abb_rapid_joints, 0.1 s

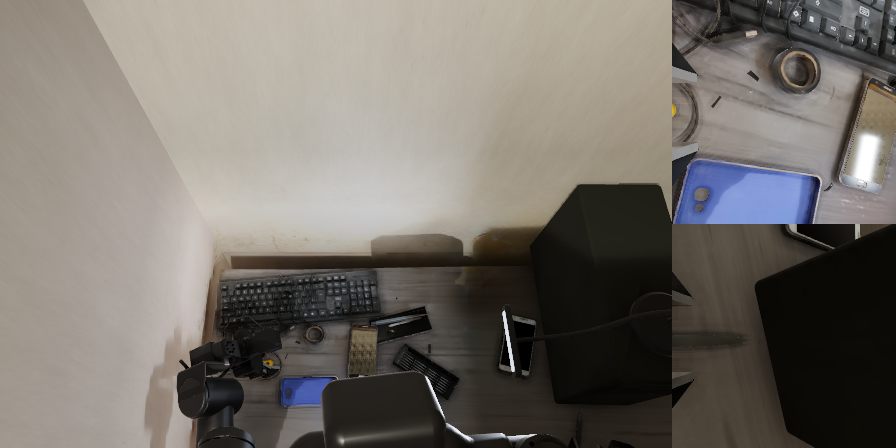R joints 84 -20 -27 -115 -47 -6 3, 26 -503 49, 63 -23 -74, -34 -94 0, 48. L joints 20 16 5 -122 -46 16 -90, 283 211 53, 9 -48 -87, -98 -19 0, 43. Camera 8 44 1336, 44 -2 -90, -7 -100 -2
T_ROB_R: MoveAbsJ [84.4,-20.4,-26.9,-114.5,-47.5,-5.6,2.7], vmax, fine, tool0;
T_ROB_R: g_MoveTo 47.6;
T_ROB_L: MoveAbsJ [19.8,15.9,5.5,-121.6,-45.5,16.3,-89.6], vmax, fine, tool0;
T_ROB_L: g_MoveTo 43.0;

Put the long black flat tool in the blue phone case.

T_ROB_R: MoveAbsJ [82.9,-21.2,-26.5,-113.6,-47.8,-4.5,1.8], vmax, fine, tool0;
T_ROB_R: g_MoveTo 37.4;
T_ROB_L: g_MoveTo 43.7;
